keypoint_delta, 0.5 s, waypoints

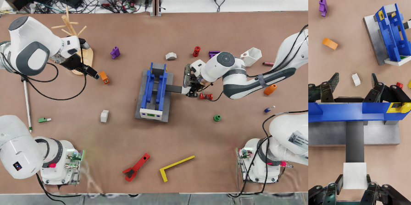R 193 957 421, -26 96 4, 13 0 99, 48. L -297 768 416, 35 94 0, 83 -31 -46, 70. Camera 1039, 0 94 34, 100 0 0

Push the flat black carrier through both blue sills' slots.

R491502505507501538496501459 L500500499496501504504497500
